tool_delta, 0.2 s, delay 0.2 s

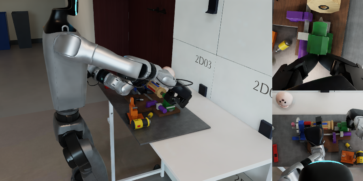R 147 467 921, -31 93 19, 84 17 52, 0, tips -13 84 122, -12 91 121, -50 44 59. L 88 446 1051, 76 64 9, 59 -75 28, 35, tips 10 62 124, 12 106 131, 46 41 54. Camera 514, 0 40 92, 100 -1 0

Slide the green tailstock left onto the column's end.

R512502502500500499500m500500500 L500500500500500500465t500500500i500500500m500500500
